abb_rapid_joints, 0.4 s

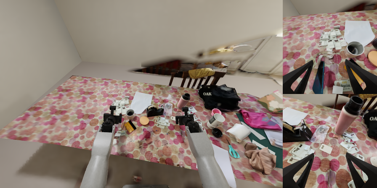R joints 6 -9 0 97 -1 -41 1, 595 -286 145, 77 -6 -64, 3 -99 12, 89. L joints -6 7 0 -98 0 40 1, 598 277 160, 79 5 -61, -2 -99 -12, 89. Torso joints -135. Base. Camera 156 61 882, 69 -1 -72, 0 -100 1
T_ROB_R: MoveAbsJ [5.6,-9.0,0.1,96.9,-0.9,-41.0,1.0], vmax, fine, tool0;
T_ROB_R: g_MoveTo 89.0;
T_ROB_L: MoveAbsJ [-5.8,7.5,0.3,-98.3,-0.3,40.3,1.1], vmax, fine, tool0;
T_ROB_L: g_MoveTo 89.2;
Set_torso [-135.0];
Set_base [0.0,0.0,0.0];

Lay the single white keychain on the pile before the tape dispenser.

T_ROB_R: MoveAbsJ [3.1,-15.0,4.5,94.5,-0.3,-43.9,8.7], vmax, fine, tool0;
T_ROB_R: g_MoveTo 65.8;
Set_base [0.0,0.1,0.0];
